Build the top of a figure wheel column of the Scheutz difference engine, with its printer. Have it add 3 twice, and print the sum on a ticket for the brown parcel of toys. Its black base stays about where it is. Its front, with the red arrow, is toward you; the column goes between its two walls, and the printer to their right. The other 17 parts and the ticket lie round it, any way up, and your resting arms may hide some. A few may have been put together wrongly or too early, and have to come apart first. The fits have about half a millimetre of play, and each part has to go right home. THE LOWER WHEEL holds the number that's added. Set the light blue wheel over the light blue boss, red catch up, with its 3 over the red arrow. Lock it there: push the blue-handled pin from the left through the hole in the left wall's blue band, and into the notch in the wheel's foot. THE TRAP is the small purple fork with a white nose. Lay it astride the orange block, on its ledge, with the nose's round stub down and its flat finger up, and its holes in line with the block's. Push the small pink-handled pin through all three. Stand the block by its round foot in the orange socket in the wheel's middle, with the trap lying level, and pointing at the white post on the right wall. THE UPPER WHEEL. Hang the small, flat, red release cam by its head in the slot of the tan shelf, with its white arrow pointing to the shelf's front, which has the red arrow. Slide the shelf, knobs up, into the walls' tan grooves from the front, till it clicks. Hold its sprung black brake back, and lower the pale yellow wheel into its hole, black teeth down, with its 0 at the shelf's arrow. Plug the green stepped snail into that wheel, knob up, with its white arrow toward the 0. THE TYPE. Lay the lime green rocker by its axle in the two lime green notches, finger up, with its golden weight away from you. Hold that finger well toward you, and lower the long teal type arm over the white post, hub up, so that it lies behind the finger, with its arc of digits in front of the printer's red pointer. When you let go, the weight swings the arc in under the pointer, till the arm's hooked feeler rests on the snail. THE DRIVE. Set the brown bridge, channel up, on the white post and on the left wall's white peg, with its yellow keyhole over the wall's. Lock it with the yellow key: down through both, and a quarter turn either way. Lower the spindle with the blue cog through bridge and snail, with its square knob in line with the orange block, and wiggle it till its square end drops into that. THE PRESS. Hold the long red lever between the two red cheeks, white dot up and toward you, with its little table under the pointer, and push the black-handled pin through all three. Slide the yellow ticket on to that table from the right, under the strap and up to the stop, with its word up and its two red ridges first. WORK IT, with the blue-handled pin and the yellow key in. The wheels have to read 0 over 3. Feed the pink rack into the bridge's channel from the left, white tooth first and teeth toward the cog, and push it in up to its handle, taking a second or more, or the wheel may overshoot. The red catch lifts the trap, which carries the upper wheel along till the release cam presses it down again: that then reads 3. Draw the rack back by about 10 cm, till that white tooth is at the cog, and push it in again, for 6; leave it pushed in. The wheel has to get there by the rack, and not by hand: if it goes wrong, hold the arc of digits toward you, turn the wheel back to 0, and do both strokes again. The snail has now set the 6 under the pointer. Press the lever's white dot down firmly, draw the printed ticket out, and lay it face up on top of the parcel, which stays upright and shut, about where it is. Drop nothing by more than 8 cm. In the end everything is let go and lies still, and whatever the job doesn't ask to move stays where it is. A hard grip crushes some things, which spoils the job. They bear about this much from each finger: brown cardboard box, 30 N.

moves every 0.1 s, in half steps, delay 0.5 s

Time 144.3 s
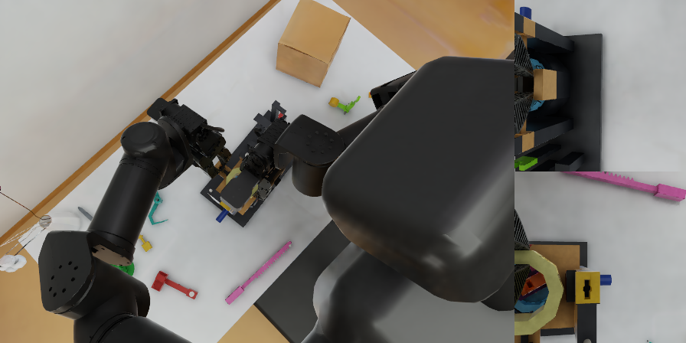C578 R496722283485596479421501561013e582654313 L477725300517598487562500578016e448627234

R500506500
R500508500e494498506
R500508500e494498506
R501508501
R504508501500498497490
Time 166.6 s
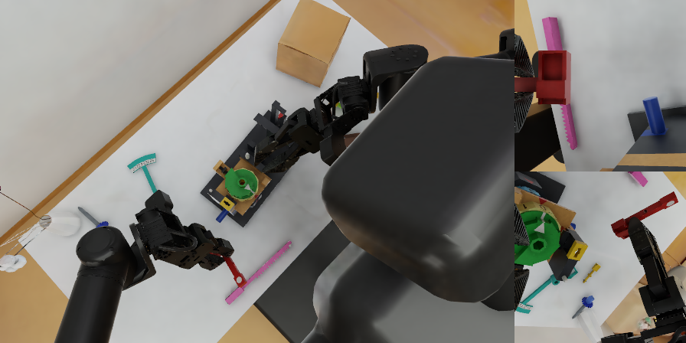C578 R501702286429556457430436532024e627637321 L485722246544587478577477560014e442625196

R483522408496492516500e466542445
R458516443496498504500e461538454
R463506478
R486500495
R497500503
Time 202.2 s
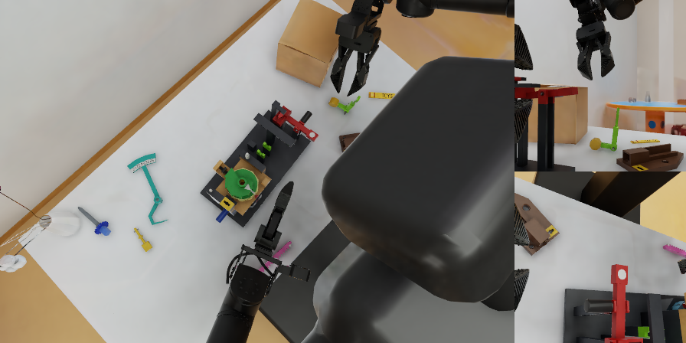C578 R560721349491582443414523546024e622620342 L518722285540498592500600502029e477650183

R521556476510496501500 L385516464
R501534484 L374520507
R498512490 L379524528
L406518534
L426516528
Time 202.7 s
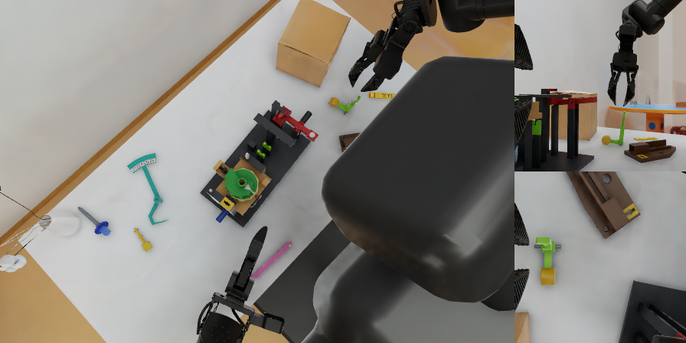C578 R571736356479596480410489542024e633611339 L501720259540498592502600501029e469641173

L462510513
L486504506e506506503
hold
hold
hold
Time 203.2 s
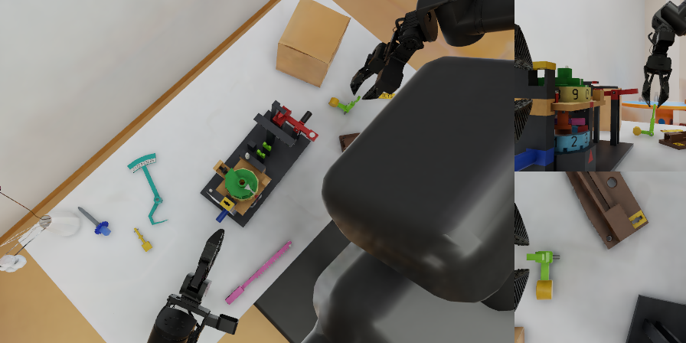C578 R571740354479596482410488541024e633613337 L475724263539499592501600501029e464643181

hold
hold
hold
hold
hold
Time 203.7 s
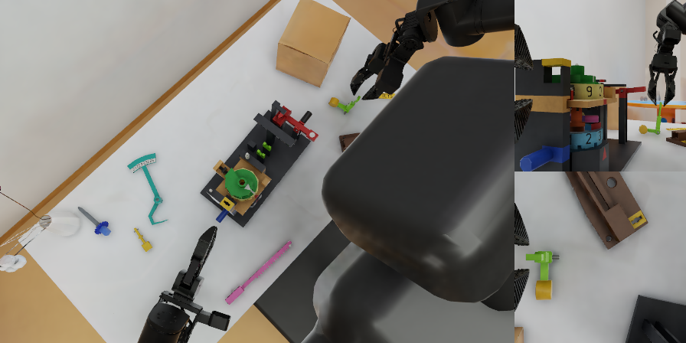C578 R571740354479596482410488541024e633613337 L473725264539499592500600501029e465644184

hold
R497510497
R496518496
R494518494499502501500
R494516494
R497510497
R496510496
R497512497
R496512496
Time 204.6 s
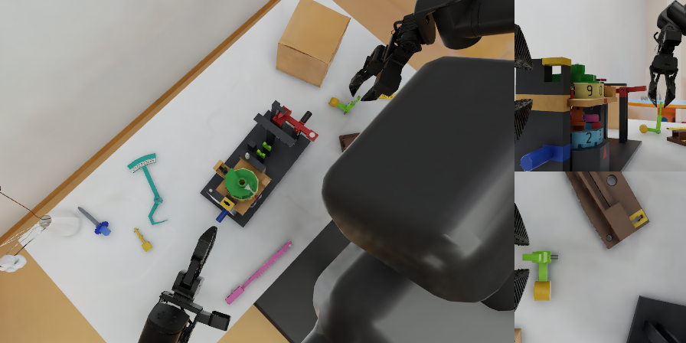C578 R571743353479596482410488542024e633615337 L473725264539499592500600501029e465644184

R494510497
R496510499
R497510497
R497510497499502499500
R497508497
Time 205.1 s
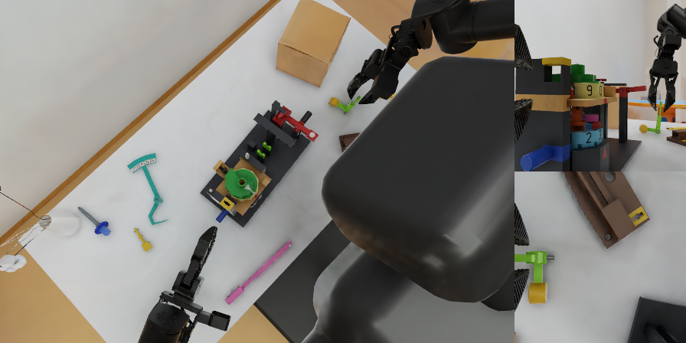C578 R570746353479596482410488542024e632618336 L473725263539499592500600501029e465644184

R497508497
R499506499
R499506499
R499508499
R497508497
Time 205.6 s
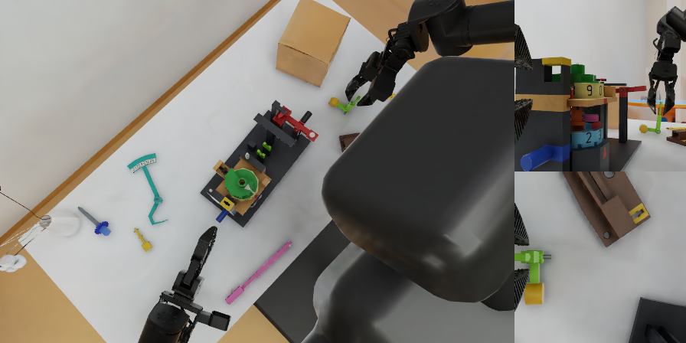C578 R569748352478596481410488543024e631621335 L473725263539499592500600501029e465644184

R497508497
R497508497
R497510497
R497506497500500500476
R499502499500500500476
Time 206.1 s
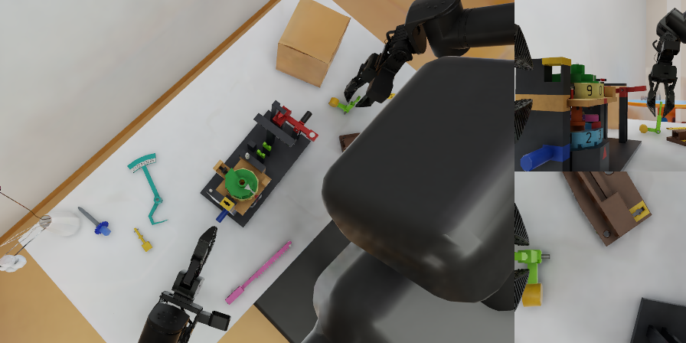C578 R569750352479596481410488543024e630622334 L473725263539499592500600501029e465644184

R500500500500500500484
R500500500500500500488
R500500500500500500488
R500500500500500500488
hold
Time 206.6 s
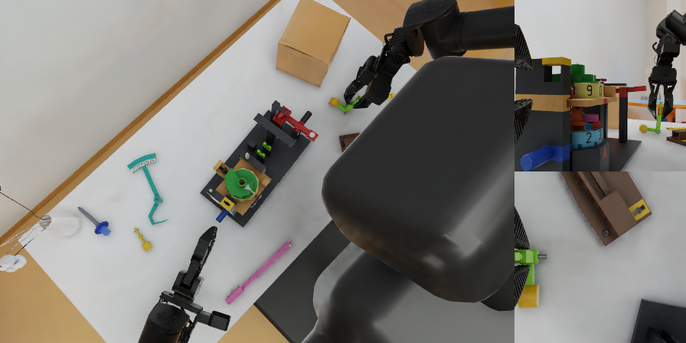C578 R569751352479596481410488543012e629623334 L473725263539499592500600501029e465644184

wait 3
R500472500
R500444500
R506406503491500489490
R510382501484502479490
R500364508481502473490
R499360507475502468490
R470364502475504468490
R450370494477504469490
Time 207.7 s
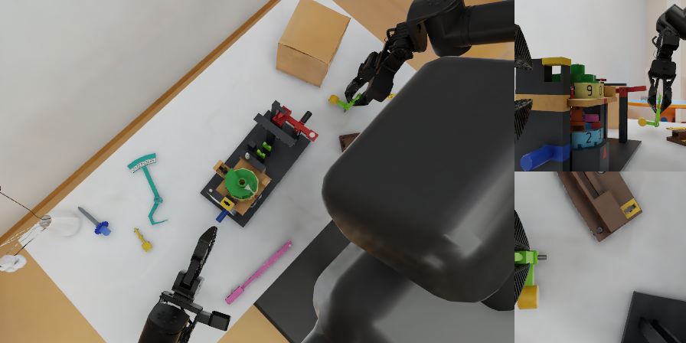C578 R569741350482596477411494544012e631617337 L473725263539499592500600501029e465644184

R407400469477504475490
R379430456481506476490e407598510
R356462436486506486490
R353482433491504492490
R362492433499502496490
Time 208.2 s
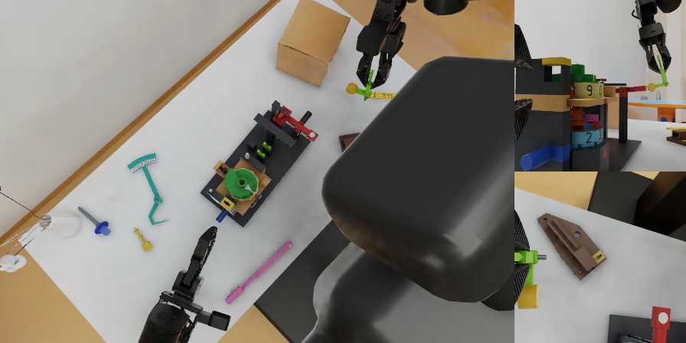C578 R567705347513588453418536545012e625612343 L473725263539499592500600501029e465644184

R363492435504502501490e388530509
R369494435510504507490
R370498436516504512490
R376516430517502517490
R380534432517502517490e412518479
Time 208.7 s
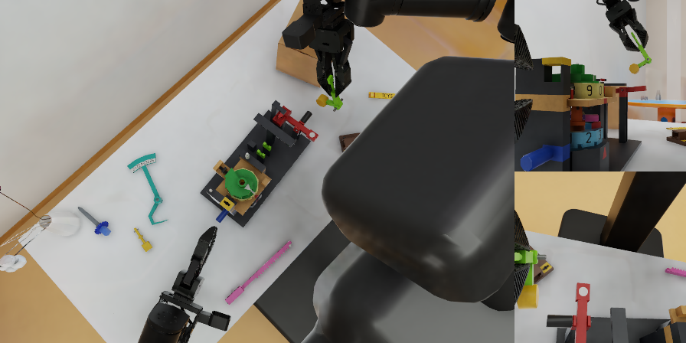C578 R539699333522581445427551546012e604628344 L473725263539499592500600501029e465644184

R427572452514502514490e450520477
R466602481516500512490
R498600490509502505490
R507580484501502501490
R504540493
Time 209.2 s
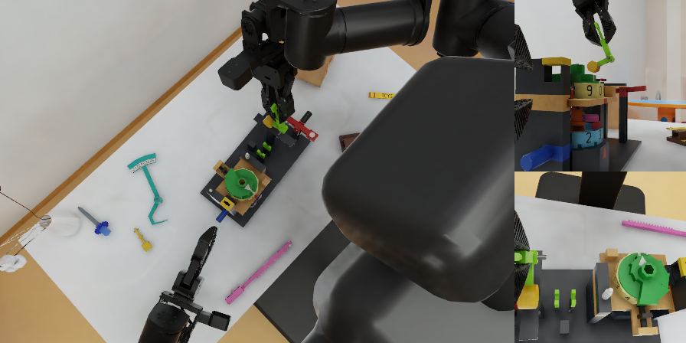C578 R505705317509590458425534557012e583636341 L473725263539499592500600501029e465644184

R503510494
hold
hold
R499502499
R499506499
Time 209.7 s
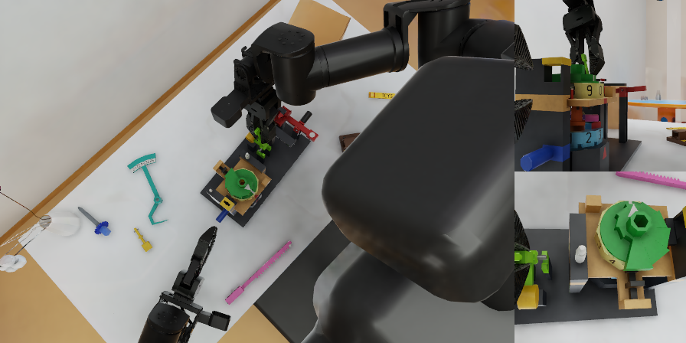C578 R503724315504593464425526560012e579641336 L473725263539499592500600501029e465644184

R499508499
R499508499
R499508499
R500510497
R500508497
R500502497
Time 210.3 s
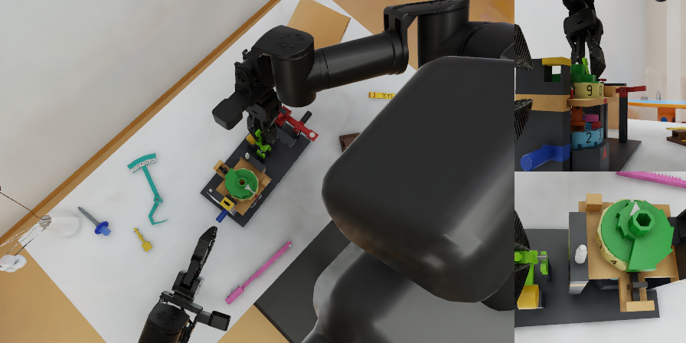C578 R503724315504593464425526560012e579641335 L473725263539499592500600501029e465644184

hold
hold
hold
R500502497497500500490
R500506497
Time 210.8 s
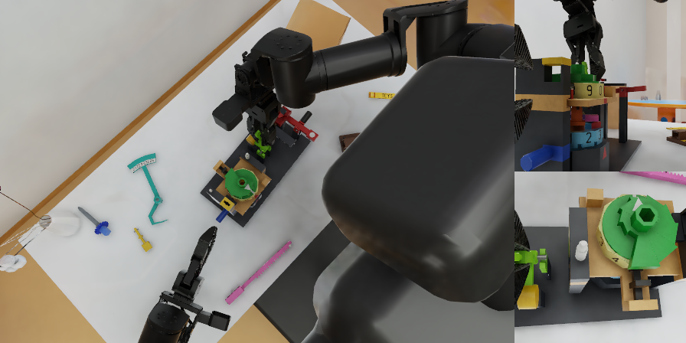C578 R502726315504593464424526560012e579642334 L473725263539499592500600501029e465644184

R500508500
R499508499
R499508499
R501508499
R501508499
R501508499
R501508499
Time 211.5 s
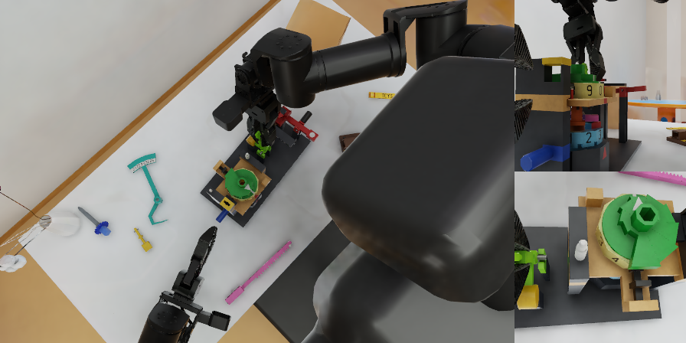C578 R502727315504593463425527560012e579642334 L473725263539499592500600501029e465644184

R501508499
R501508499499500499490
R501508499
R500500500
hold
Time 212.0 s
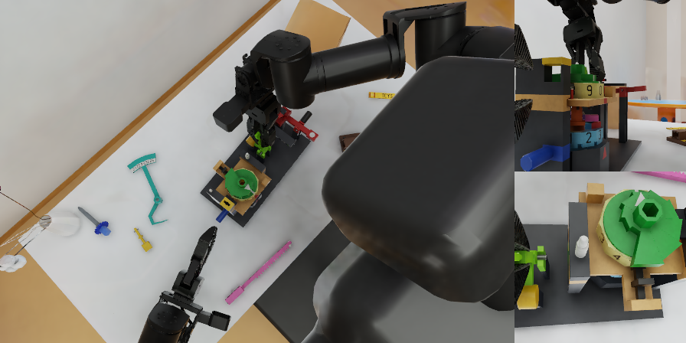C578 R502729315504593464424526560012e578642334 L473725263539499592500600501029e465644184

hold
hold
R500502500500500500526 L479506510486494500507
R500502500500500500526 L458514521473488499507
R500486506500500500522 L440510525459482499505
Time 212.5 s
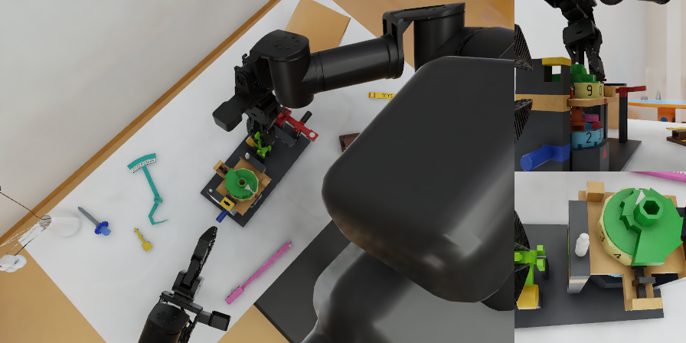C578 R502730315504593463425527560012e578642334 L473725263539499592500600501029e464642182

R500470511500500500510 L435514530446476498500
R498454523 L440506528442474497500
R496448527 L448506528441476495500
R495466520 L450504526441476498500
R497488511 L448502531441474498500
R500498506 L451502533441474498500
R500498503 L447500538441474498500
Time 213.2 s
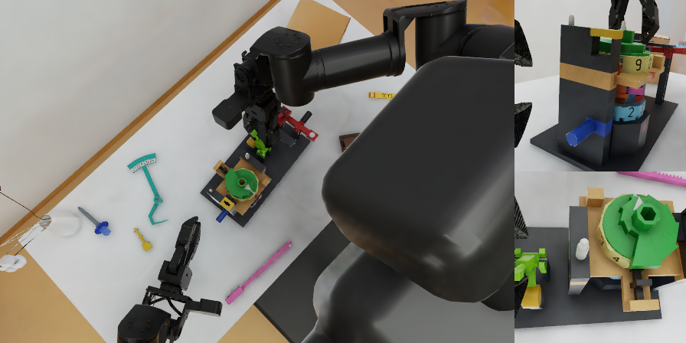C578 R503725316505593463425528559037e578641335 L458732270521541589506590457035e458633174

L443498545442474500500
R500498503 L439500549442474500500
R499498504 L433506552445474500500e503562636
L426514551446474501500e503550664
L447530541465482499500
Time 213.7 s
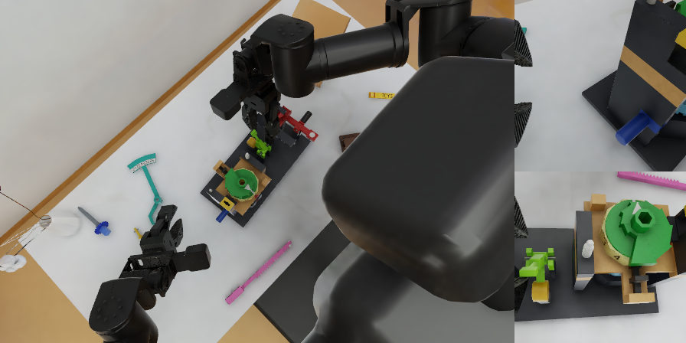C578 R502721319504593463424527560037e579640337 L445738273505586551524548416035e454629176

L465542530483490500500
L483532503490496502500
L494508503
L494498503
hold
